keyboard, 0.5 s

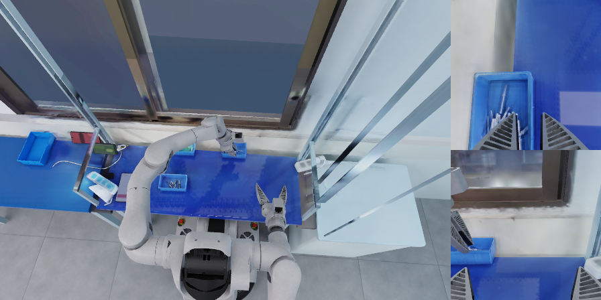R 234 1219 438, 3 39 92, 100 2 -4, 119. L 72 1340 683, 32 95 6, -4 7 -100, 27. Camera 1415, 1 89 46, 100 -1 0

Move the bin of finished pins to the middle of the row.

L> f29 x13
